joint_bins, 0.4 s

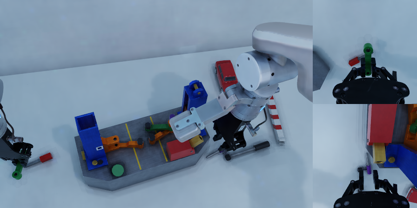R joints 106 18 -131 -69 47 17 56, 504 -95 74, 2 13 -99, 96 26 5, 18. L joints -102 31 132 -52 73 -66 16, 523 338 57, -1 -4 -100, 24 97 -4, 10. Camera 193 86 731, 54 -7 -84, -13 -99 0

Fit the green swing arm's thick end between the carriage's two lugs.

113 123 137 150 111 108 145 65 128 128 128 128 128 128 128 0
